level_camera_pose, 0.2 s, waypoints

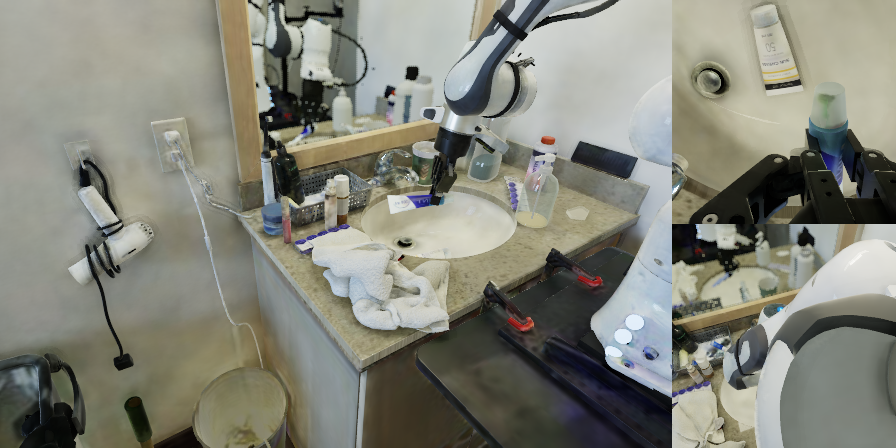R 239 434 832, -17 98 -5, -4 -6 -100, 22. Camera 505, 0 52 85, 100 -1 0
R560608458483598495496494400022

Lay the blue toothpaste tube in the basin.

R566623453483598493497492400000
